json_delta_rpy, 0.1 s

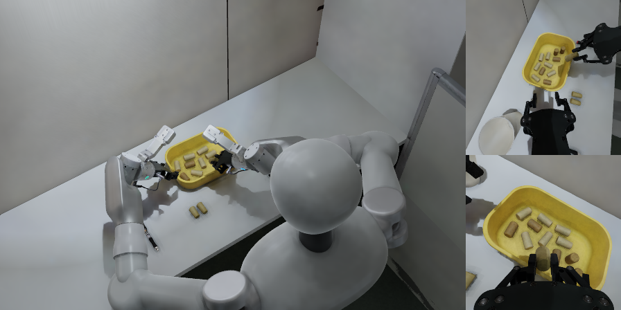R 533 -31 124, 69 20 -70, 46 -86 21, 18. L 577 122 125, 28 -58 -76, -90 -43 0, 48. Camera -460 494 1695, 51 -30 -81, -51 -86 0

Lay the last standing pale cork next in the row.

{"right": {"position": {"x": -12.9, "y": 10.9, "z": -4.0}, "rotation": {"roll": 2.6, "pitch": -2.7, "yaw": -3.1}, "grip": 0.19}, "left": {"grip": 0.67}}
